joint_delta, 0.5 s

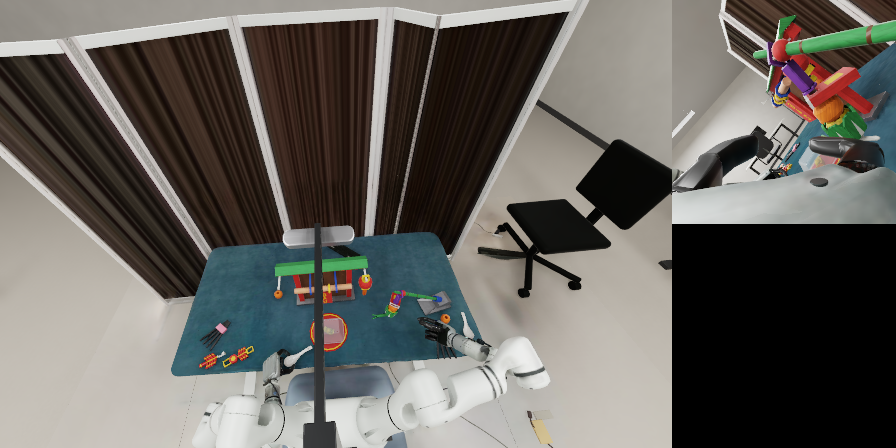R joints 10 -53 11 -81 -130 38 -209, 322 -364 178, 50 84 20, 57 -15 -80, 40, tips 1 99 116, -9 131 138, -14 82 80, -29 82 69, -48 84 66. L joints -10 -115 10 -83 62 96 7, 259 194 29, 38 -75 -54, 89 45 1, 41, tips -4 93 116, 13 127 139, 14 82 76, 29 81 63, 47 85 58. Camera -106 -20 1255, 69 -2 -73, -7 -100 -4

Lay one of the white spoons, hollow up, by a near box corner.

R712609302463379391729506t500500500 L508478502546502490481459t500500500i500500500m500500500
